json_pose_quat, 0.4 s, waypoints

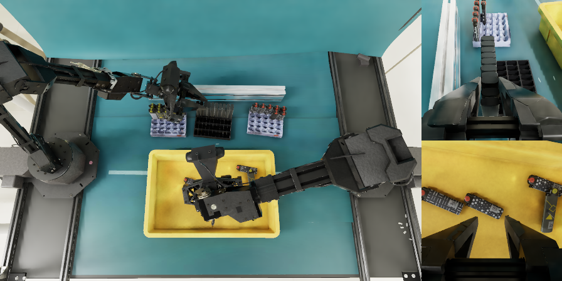R -65 -1 77, 36 -10 -93, 12 -98 15, 31. L 175 38 90, -12 -92 -38, -99 13 -1, 20. Camera -158 24 806, 29 -1 -96, 0 -100 1
{"right": {"position": [-0.065, -0.001, 0.077], "rotation": [0.065, 0.979, 0.073, 0.177], "gripper": 0.031}, "left": {"position": [0.175, 0.038, 0.090], "rotation": [0.416, 0.546, -0.627, 0.369], "gripper": 0.020}}

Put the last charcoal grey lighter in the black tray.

{"right": {"position": [-0.066, 0.014, 0.078], "rotation": [0.095, 0.984, 0.108, 0.105], "gripper": 0.032}, "left": {"position": [0.178, 0.036, 0.092], "rotation": [0.416, 0.546, -0.625, 0.372], "gripper": 0.004}}
